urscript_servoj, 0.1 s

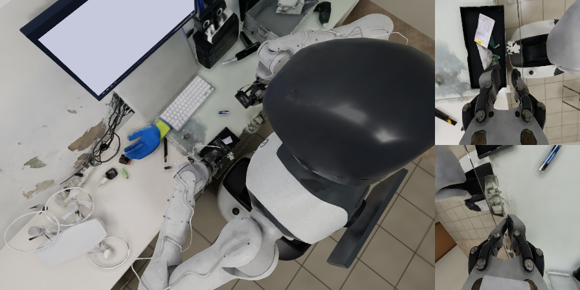R joints 5 -14 -8 -126 1 -24 71, 267 -209 96, -12 34 -93, 94 -25 -21, 0. L joints 45 -29 -25 -130 35 -33 -51, 229 88 57, -7 -55 -83, -99 10 2, 21. Camera 147 190 983, 14 -16 -98, -76 -65 0
servoj([0.0828, -0.2488, -0.1422, -2.1909, 0.0159, -0.4195, 1.2436]) # right
rq_move(255) # right
servoj([0.7811, -0.4990, -0.4311, -2.2653, 0.6164, -0.5781, -0.8932]) # left
rq_move(210) # left

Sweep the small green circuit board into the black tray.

servoj([0.6857, -0.4146, -0.5051, -2.2805, 0.4562, -0.6459, -0.9341]) # left
rq_move(209) # left
